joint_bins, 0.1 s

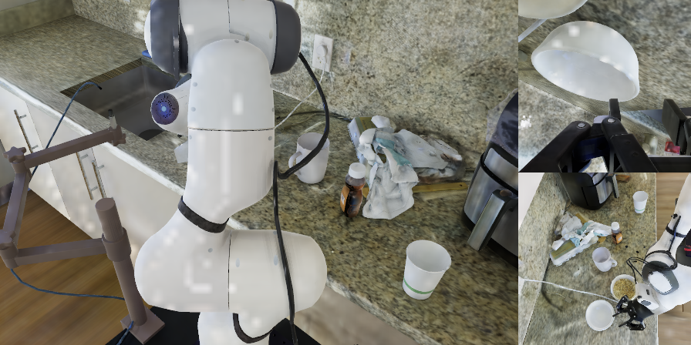R joints 40 29 10 -114 -118 156 110, 463 535 104, 68 35 -64, -62 75 -25, 41. Camera -265 -279 816, 59 51 -63, 65 -76 0

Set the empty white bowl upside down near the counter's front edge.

127 135 128 136 128 129 126 114
